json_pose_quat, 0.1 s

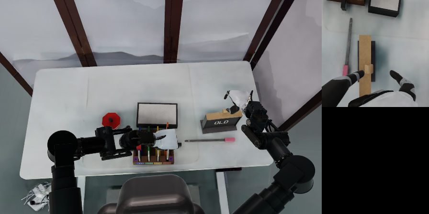R 528 -325 203, 4 35 -94, 99 11 8, 45, tips -32 124 186, -37 184 193, -34 130 137, -57 132 135, -75 133 133. L 336 -67 155, -17 1 -99, 3 -100 -1, 5, tips 45 135 179, 51 158 186, 48 129 136, 70 131 131, 89 132 128. Camera 1 -12 1275, 43 -2 -90, -1 -100 2
{"right": {"position": [0.528, -0.325, 0.203], "rotation": [0.103, -0.650, -0.738, -0.148], "gripper": 0.045, "thumb": [-0.032, 0.124, 0.186], "index": [-0.037, 0.184, 0.193], "middle": [-0.034, 0.130, 0.137], "ring": [-0.057, 0.132, 0.135], "little": [-0.075, 0.133, 0.133]}, "left": {"position": [0.336, -0.067, 0.155], "rotation": [0.005, -0.996, -0.016, 0.085], "gripper": 0.005, "thumb": [0.045, 0.135, 0.179], "index": [0.051, 0.158, 0.186], "middle": [0.048, 0.129, 0.136], "ring": [0.070, 0.131, 0.131], "little": [0.089, 0.132, 0.128]}}

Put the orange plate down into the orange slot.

{"right": {"rotation": [0.103, -0.650, -0.738, -0.147], "gripper": 0.050, "index": [-0.037, 0.183, 0.193]}, "left": {"position": [0.335, -0.067, 0.148], "rotation": [0.005, -0.996, -0.019, 0.088], "gripper": 0.000}}
